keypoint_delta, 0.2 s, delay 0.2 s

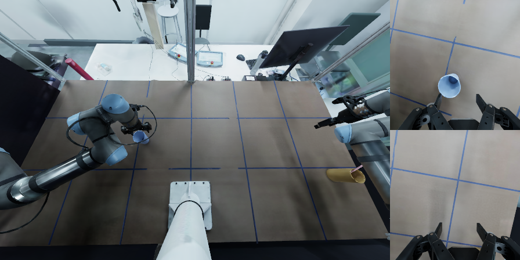R 792 612 258, 4 100 -2, 98 -3 17, 88. L -333 656 226, -13 99 -3, 96 13 25, 88. Camera 818, 1 94 35, 100 -1 0

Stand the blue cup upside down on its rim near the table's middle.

R478477500501500500501500501 L499525501472495493527503507
